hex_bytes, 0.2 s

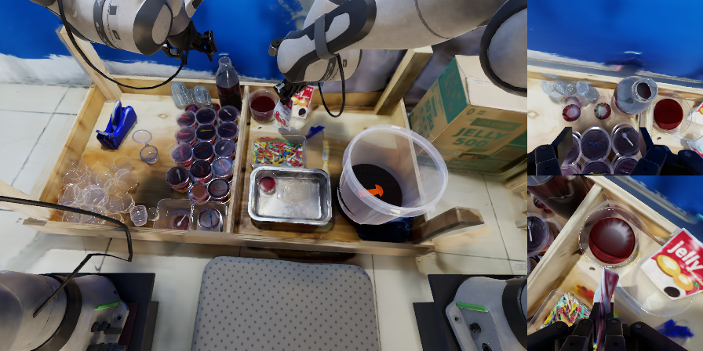R 72 668 607, -24 97 9, 83 15 53, 10. L -188 549 651, 10 93 36, 99 -12 4, 73. Camera 830, 0 90 45, 100 0 0

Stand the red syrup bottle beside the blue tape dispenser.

7BD7C97CD82F7F475DFF183C88C82C7FF80B8D02BC
